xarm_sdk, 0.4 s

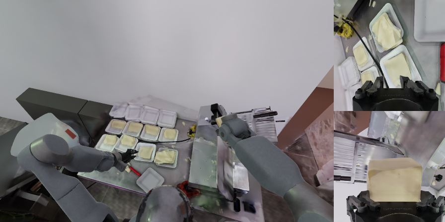R 492 -298 498, 59 -24 -77, -15 91 -40, 94. L 479 223 161, 56 -39 -73, -60 42 -68, 33. Camera -71 0 1248, 66 4 -75, 8 -100 2
right.set_servo_cartesian([492.0, -298.3, 498.3, -152.6, 29.9, -156.2])
right.set_gripper_position(783)
left.set_servo_cartesian([479.4, 222.7, 161.3, -136.9, -0.1, -125.0])
left.set_gripper_position(279)

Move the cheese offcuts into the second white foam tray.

right.set_servo_cartesian([459.5, -186.3, 495.7, -159.1, 30.8, -147.0])
right.set_gripper_position(450)
left.set_servo_cartesian([479.4, 222.6, 161.4, -137.0, -0.1, -124.9])
left.set_gripper_position(294)
